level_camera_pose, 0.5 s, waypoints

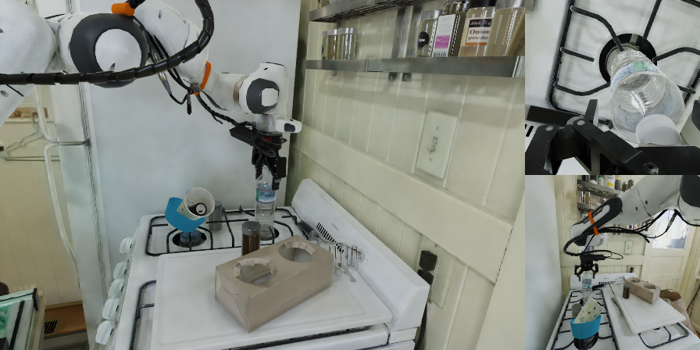R 30 347 925, 0 100 1, -53 -1 85, 86. Camera 510, 2 32 95, 100 -5 0
R507587481500600501447499585086

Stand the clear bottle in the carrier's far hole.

R507587481500600500447500585047
